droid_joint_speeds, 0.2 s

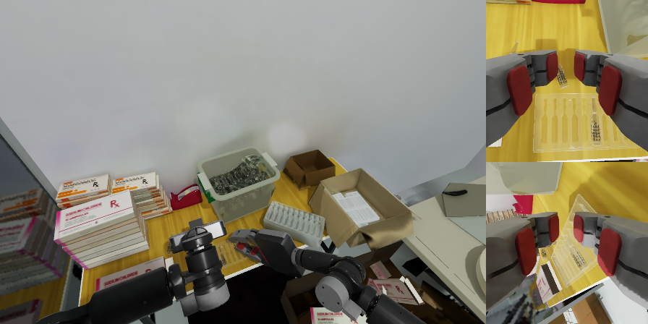R joints -87 104 -131 71 10 -30 -114, 517 21 38, 49 66 -57, -33 -47 -82, 29. L joints -106 -122 151 -52 36 84 -90, 540 153 66, 55 17 -82, 34 -94 3, 29. Torso joints 88. Base. Camera 79 -2 814, 75 0 -66, 1 -100 1

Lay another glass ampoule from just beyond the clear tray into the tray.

[0.00, 0.00, 0.00, 0.00, 0.00, 0.00, 0.00, 0.71, -0.09, 0.04, 0.04, 0.14, -0.14, -0.04, -0.13, 0.72, 0.000, 0.000, 0.000, 0.00]
